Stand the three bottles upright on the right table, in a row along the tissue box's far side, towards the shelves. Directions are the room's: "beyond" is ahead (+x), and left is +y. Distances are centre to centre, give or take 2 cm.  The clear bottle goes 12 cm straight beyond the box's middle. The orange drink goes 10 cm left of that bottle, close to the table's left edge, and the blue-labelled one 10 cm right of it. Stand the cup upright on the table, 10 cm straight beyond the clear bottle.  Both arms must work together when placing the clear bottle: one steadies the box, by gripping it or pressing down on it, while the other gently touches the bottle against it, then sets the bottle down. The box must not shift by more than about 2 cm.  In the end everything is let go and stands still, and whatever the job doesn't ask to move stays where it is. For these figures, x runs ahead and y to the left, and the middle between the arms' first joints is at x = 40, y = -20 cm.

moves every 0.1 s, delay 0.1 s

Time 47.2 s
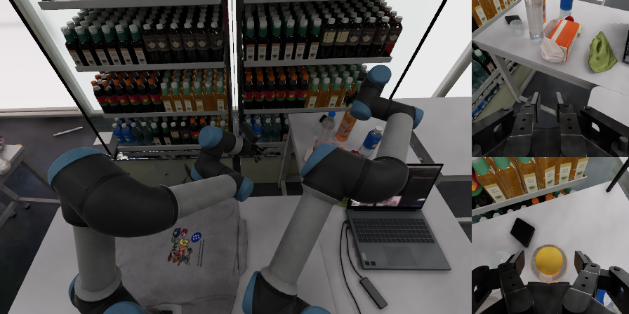C550 R639689484516586548595500468063 L524692415566567533545500411020

R500501500500500500460
R500501500500500500460
R500500501500500500467
R500500500500500500468
R500500500500500500468
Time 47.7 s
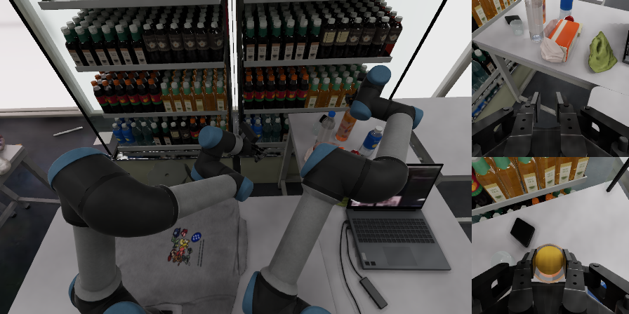C550 R639690484516586548595500468032 L524692415566567533545500411020

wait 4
R497494501
R495489502
R493484502
R494485502
R493484502
R491484503
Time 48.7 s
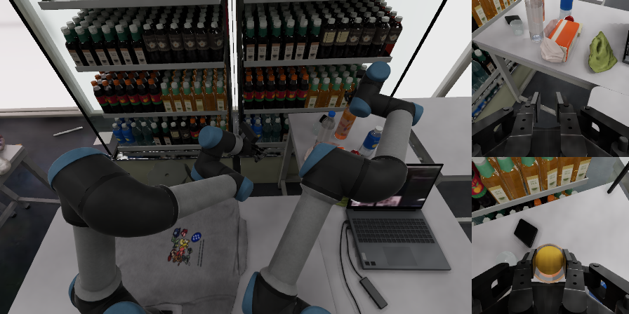C550 R637686485516587547595500468032 L524692415566567533545500411020

R489483504
R488483504
R489482504
R489483503
R489483504
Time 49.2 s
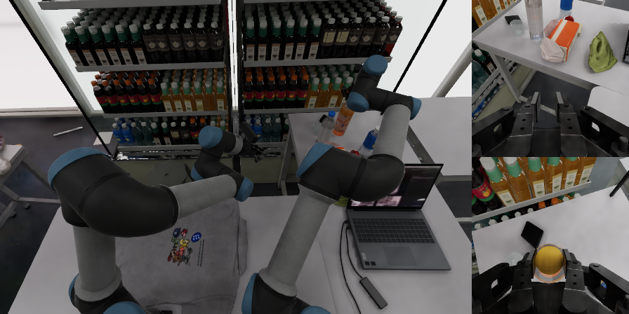C550 R632681486516587547595500468032 L524692415566567533545500411020

R488484504
R492487503
R491489503
R490489504
R487487505
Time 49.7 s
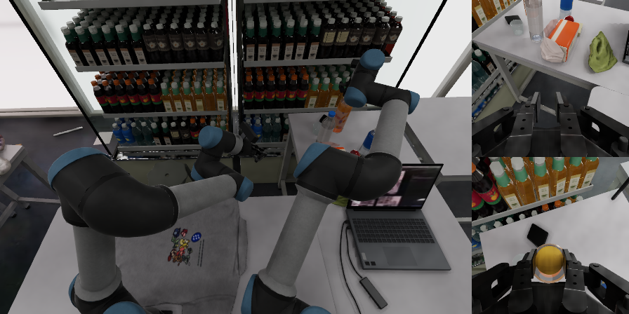C550 R628676488516587547595500468032 L524692415566567533545500411020

R487489505
R487491505
R487492506
R487494506
R485497506
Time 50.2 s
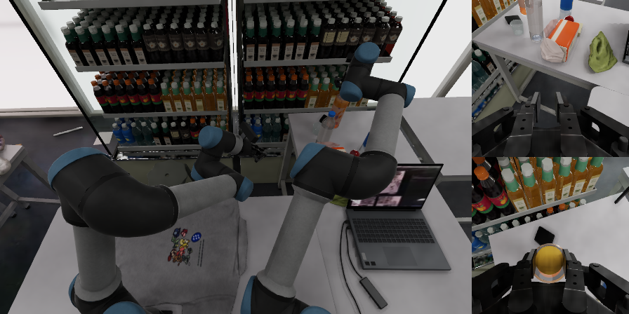C550 R623671490516586548595500468032 L524692415566567533545500411020

R484498506
R484498506
R487498505
R486500503
R485501502
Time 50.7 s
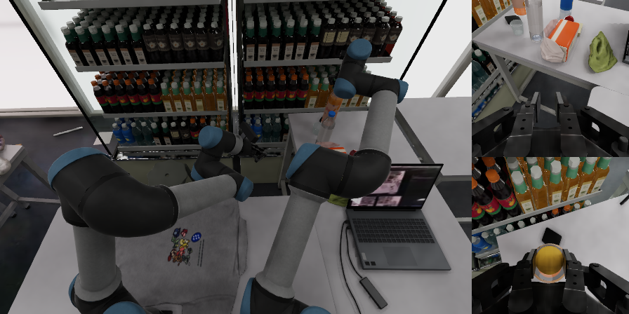C550 R616669493516586548595500468032 L524692415566567533545500411020

R483501502
R483498501
R483497501
R483496501
R488496501
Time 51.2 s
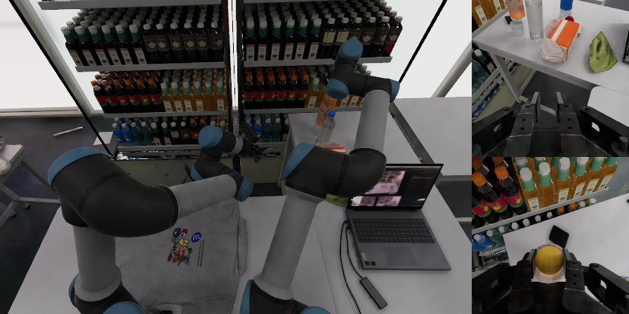C550 R609670493516587547595500468032 L524692415566567533545500411020

R488496498
R487497496
R483497496
R483497496
R483496496
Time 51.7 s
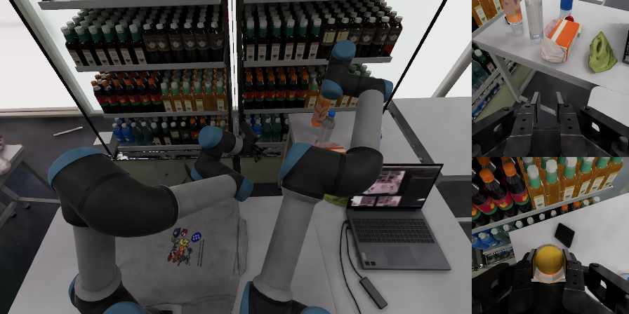C550 R603671493516587547595500468032 L524692415566567533545500411020

R486496496
R487498495
R487499493
R486501491
R486500491
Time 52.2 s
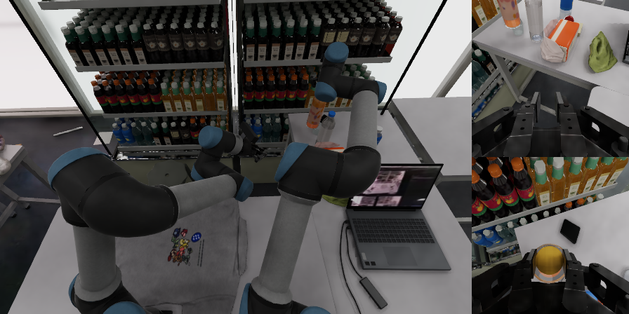C550 R597672491516587547595500468032 L524692415566567533545500411020

R490499493
R491500492
R492503491
R490505488
R490504489
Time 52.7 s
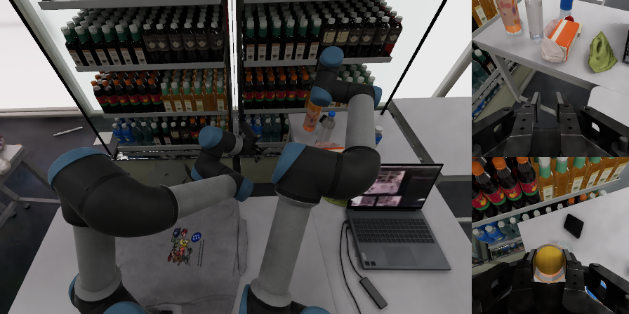C550 R592674487516587547595500468032 L524692415566567533545500411020

R490504488
R492503491
R494504490
R495505491
R494508489
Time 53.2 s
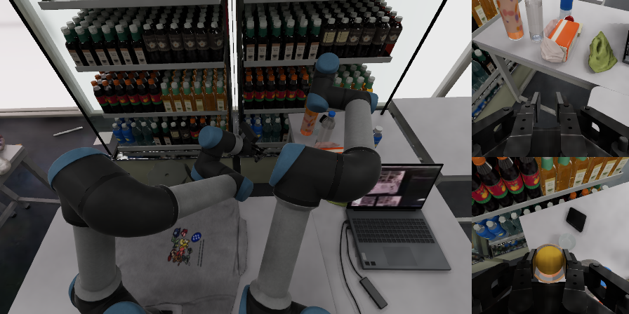C550 R589677482516587547595500468032 L524692415566567533545500411020

R494507489
R494506489
R495505490
R495505491
R496504492
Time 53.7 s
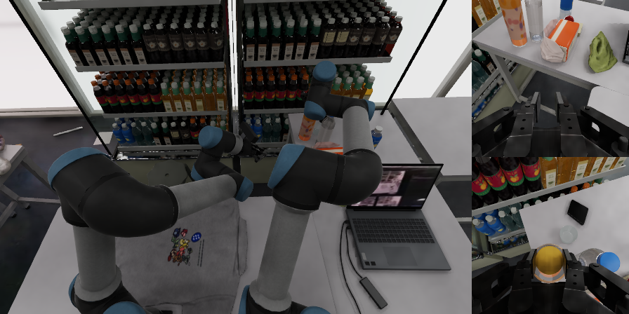C550 R586682478516587547595500468032 L524692415566567533545500411020

R496504493
R497502494
R497502495
R498502496
R498502497
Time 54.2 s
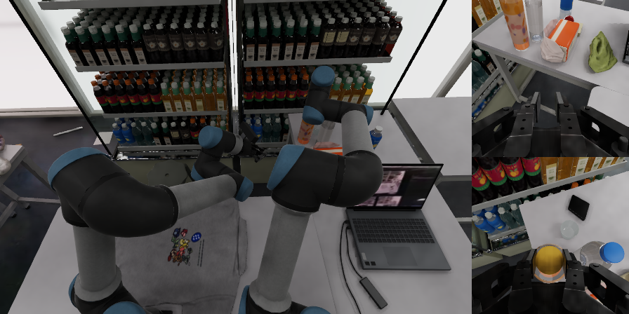C550 R585685475516587547595500468032 L524692415566567533545500411020

R498502497
R498501497
R498501497
R498501497
R498501497
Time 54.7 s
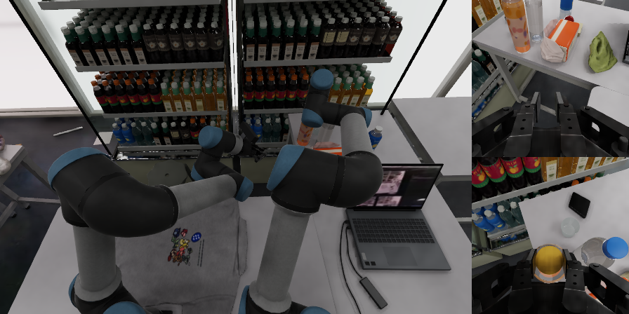C550 R585687474516587547595500468032 L524692415566567533545500411020

R499500497
R499499498
R499499498
R499499498
R499499498
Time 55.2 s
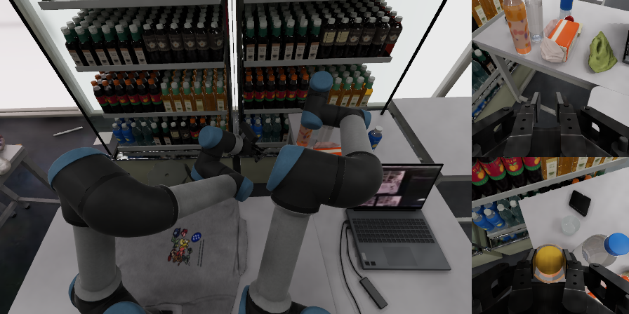C550 R584688473516587547595500468032 L524692415566567533545500411020

R499499499
R499499499
R499500498
R499500498
hold
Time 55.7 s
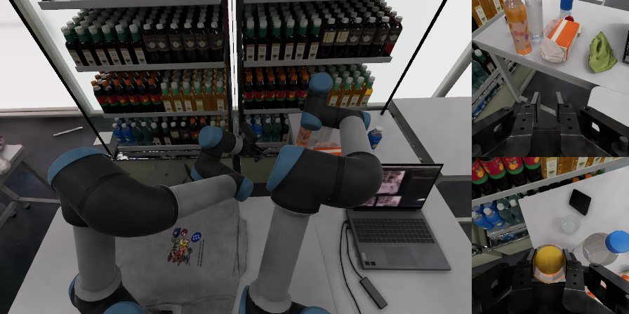C550 R584689472516587547595500468032 L524692415566567533545500411020

R499499499
hold
R500501499
hold
hold
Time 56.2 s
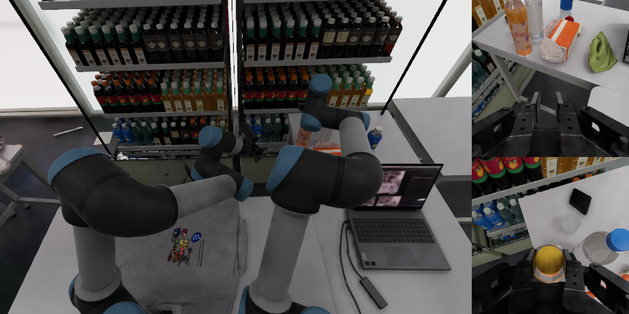C550 R584690472516587547595500468032 L524692415566567533545500411020

hold
hold
R500500500500500500532
R500500500500500500532
R500500500500500500532
R500500500500500500525
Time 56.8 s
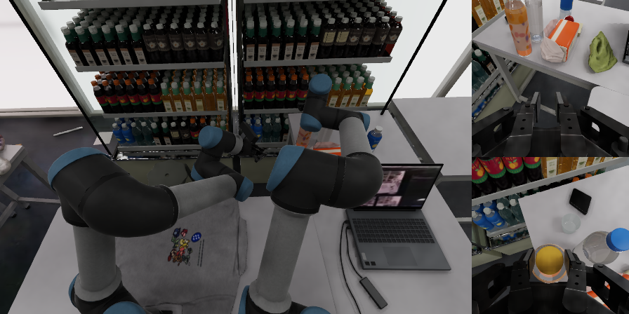C550 R584690472516587548595500468045 L524692415566567533545500411020

R500494500500500500512
R500489499
R499484499
R499483498
R500482499
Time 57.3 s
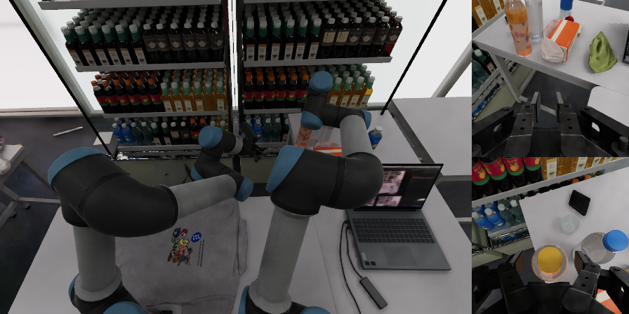C550 R584686472516587548595500468064 L524692415566567533545500411020

R500482499
R500487500
R500487499
R500486499
R500482499
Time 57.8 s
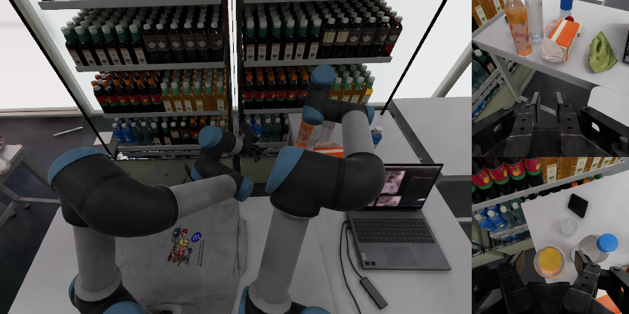C550 R583680471516587547595500468064 L524692415566567533545500411020

R500482499
R500482499
R500482498
R500488499
R500494500
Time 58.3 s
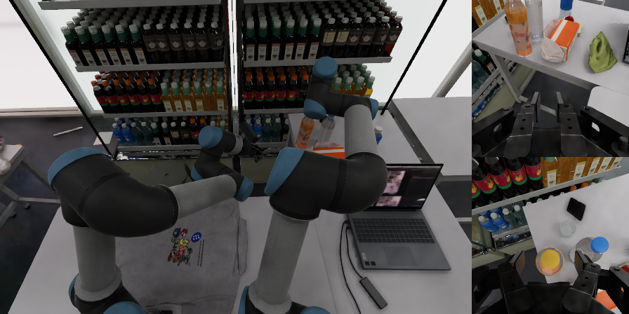C550 R583673470516587548595500468064 L524692415566567533545500411020

hold
hold
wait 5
R509504501498502501500
R534510505496505502500
R569518508492510503500
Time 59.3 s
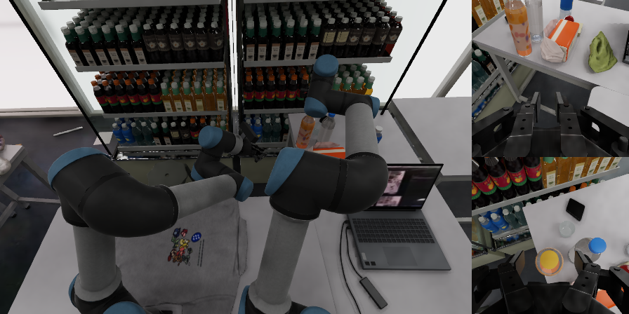C550 R585672471516587546594500467064 L524692415566567533545500411020

R601526506489514504500
R621534498486516506500
R630539486486518508500
R626540475486518508500
R611537468488516508500
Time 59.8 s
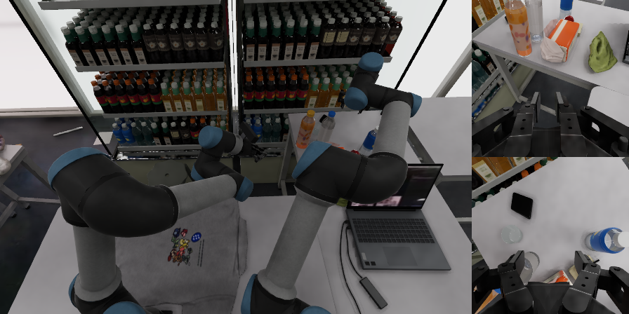C550 R633684468516595526585500447064 L524692415566567533545500411020

R587531468490513506500
R555522476494508505500
R524511488497504502500
R506505497
R501503500
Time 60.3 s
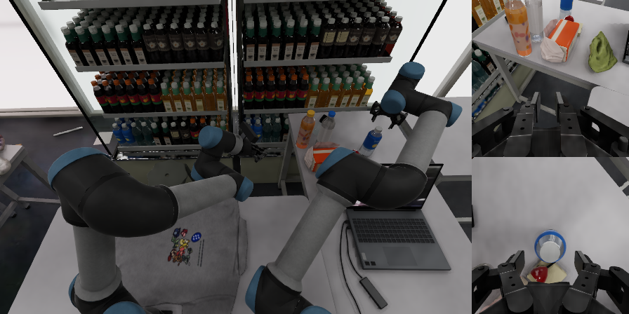C550 R662694457511598513576500434064 L524692415566567533545500411020

R500503500
R500503500
R500502500
hold
hold
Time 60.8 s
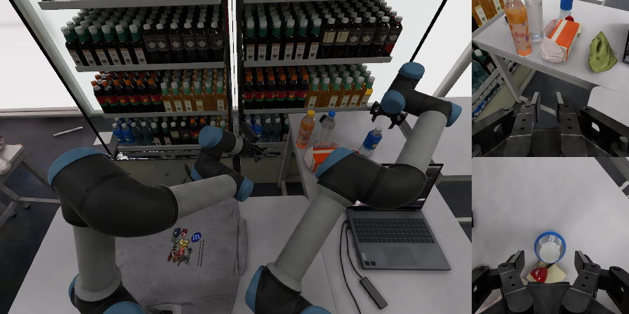C550 R662694457511599513575500434064 L524692415566567533545500411020

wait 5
R500505500
R500508500
R500510500
R501508500
R501507500
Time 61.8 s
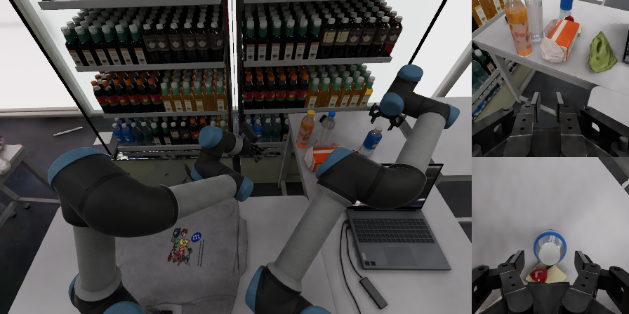C550 R662697457511599513575500434064 L524692415566567533545500411020

R501506500
R500507500
R500506500
R500506500
R501504500
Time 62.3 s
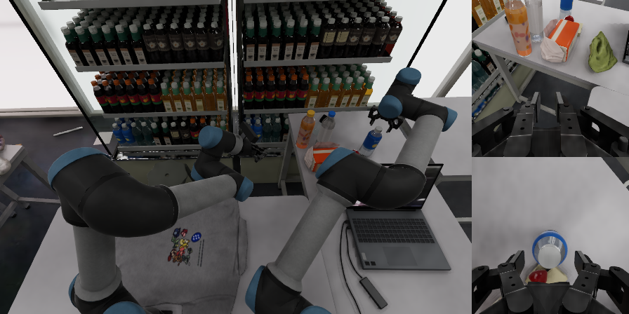C550 R662700457511599513575500434064 L524692415566567533545500411020

R500504500
R500504500
R500504500
R501503500
R500504500
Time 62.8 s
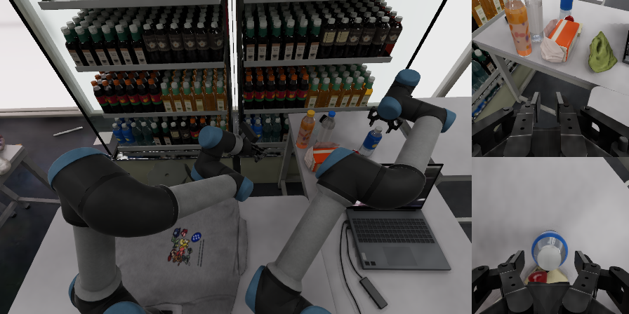C550 R662701457511599513575500434064 L524692415566567533545500411020

R500504500
R500504500
R500503500
R500504500
R500504500
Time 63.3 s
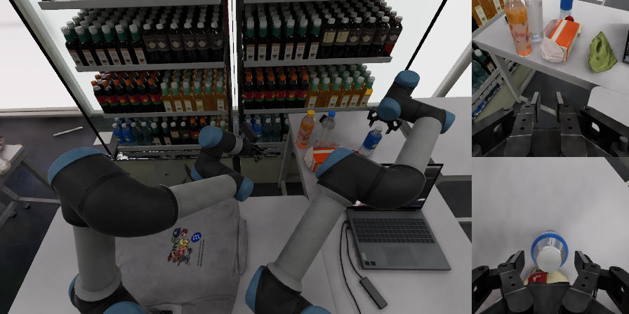C550 R663703458511599513575500434064 L524692415566567533545500411020

R500504500
R500504500
R500504500
R500503500
R500502500
